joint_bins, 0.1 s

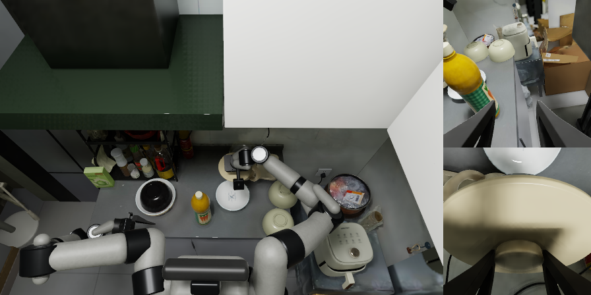R joints -51 44 -46 -110 -53 -45 -72, 488 -79 282, 39 3 -92, -8 100 1, 44. L joints -6 117 -51 -116 42 -73 -52, 206 243 280, 0 -96 -29, -98 6 -20, 39. Camera -108 -43 1290, 56 2 -83, 1 -100 -2

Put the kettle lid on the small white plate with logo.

131 130 126 124 124 126 130 105 128 128 128 128 128 128 128 116
